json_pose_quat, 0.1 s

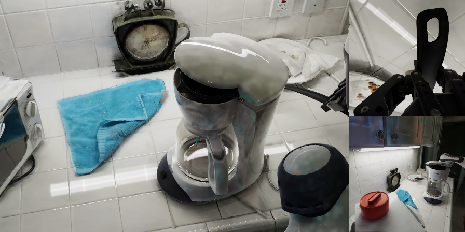R 520 -579 73, 35 31 -89, -71 71 -3, 24. Camera -215 14 920, 67 -17 -72, -25 -97 0
{"arm": {"position": [0.520, -0.579, 0.073], "rotation": [0.227, -0.376, 0.895, 0.076], "gripper": 0.024}}

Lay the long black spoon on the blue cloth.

{"arm": {"position": [0.518, -0.575, 0.084], "rotation": [0.225, -0.365, 0.900, 0.073], "gripper": 0.000}}
